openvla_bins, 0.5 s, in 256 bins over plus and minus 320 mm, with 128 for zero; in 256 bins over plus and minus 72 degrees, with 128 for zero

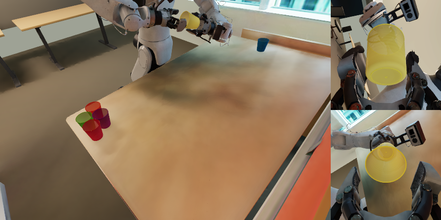R 77 -428 820, 90 -19 39, 34 86 -38, 90. L 129 -432 862, -81 6 -58, 25 -87 -43, 64. Camera 616, -8 -74 -67

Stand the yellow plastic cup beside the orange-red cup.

134 127 132 128 128 128 192 128 128 128 128 128 128 114
